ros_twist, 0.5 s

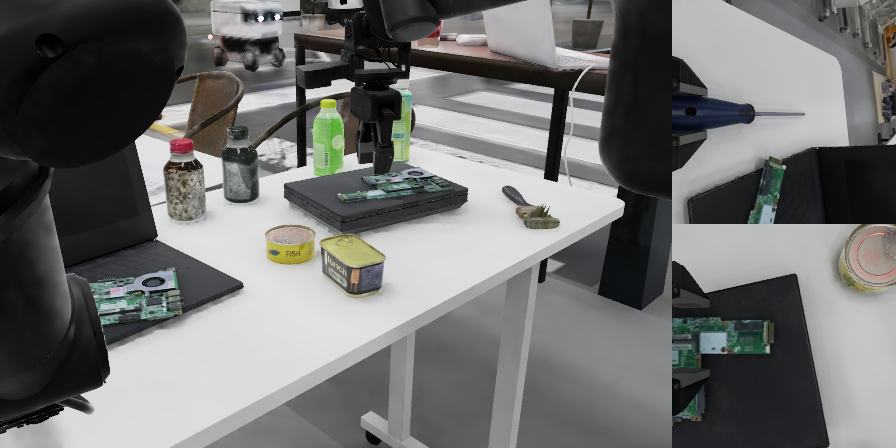R 535 -195 99, 1 1 -100, 93 -36 0, 52. L 443 459 21, 82 4 -57, -1 -99 -10, 30. Camera -190 567 413, 68 -63 -37, -68 -73 0

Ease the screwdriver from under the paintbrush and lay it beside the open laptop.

right_twist: {linear: {x: 0.000, y: 0.000, z: 0.000}, angular: {x: 0.00, y: 0.00, z: 0.00}}
right_gripper: {position: 0.053}
left_twist: {linear: {x: -0.001, y: 0.000, z: 0.000}, angular: {x: 0.00, y: 0.00, z: 0.00}}
left_gripper: {position: 0.052}
